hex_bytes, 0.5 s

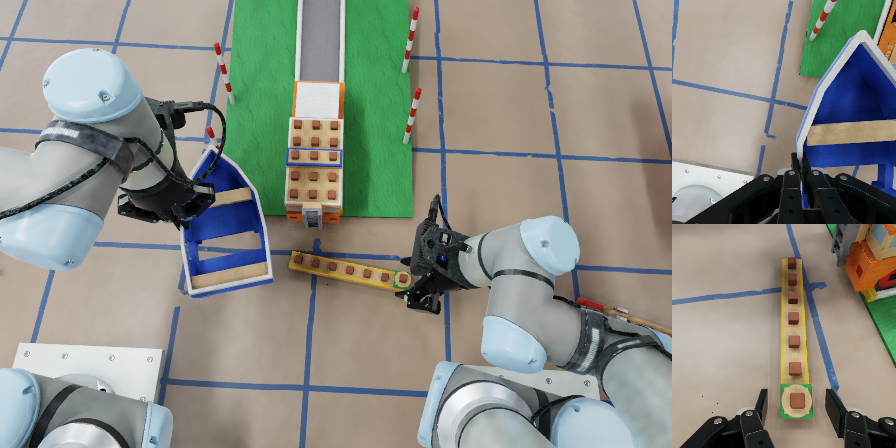R 132 863 261, -49 87 11, 22 -1 98, 59. L -217 683 294, 0 100 0, 99 0 15, 6. Camera 900, 1 92 39, 100 -1 0

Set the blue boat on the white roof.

80380185780080080051D800800800800800800FF7
